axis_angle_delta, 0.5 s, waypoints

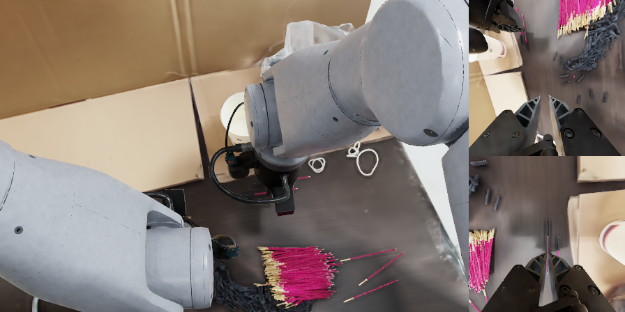R 403 -105 17, 0 0 -100, 100 -1 0, 1. L 327 53 88, 41 -3 -91, -91 11 -41, 12. Camera 100 7 845, 41 -6 -91, -16 -99 0

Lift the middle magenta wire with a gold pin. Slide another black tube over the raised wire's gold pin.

right position: -0.2 -0.4 0.5; rotation: -0.45 -0.69 0.56 0.6; gripper: 0.8
left position: -2.9 3.1 -2.1; rotation: 0.13 0.96 -0.25 14.7; gripper: 1.2
